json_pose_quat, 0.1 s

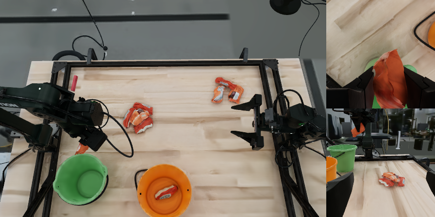R 24 -217 205, 10 99 1, 99 -10 3, 80. L -38 246 233, -7 -18 -98, -58 -79 19, 23. Camera -288 21 1040, 39 0 -92, -1 -100 0
{"right": {"position": [0.024, -0.217, 0.205], "rotation": [0.470, -0.516, -0.477, -0.535], "gripper": 0.080}, "left": {"position": [-0.038, 0.246, 0.233], "rotation": [0.098, 0.946, -0.308, -0.005], "gripper": 0.023}}

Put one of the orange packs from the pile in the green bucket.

{"left": {"position": [-0.070, 0.256, 0.233], "rotation": [0.097, 0.953, -0.288, -0.002], "gripper": 0.000}}
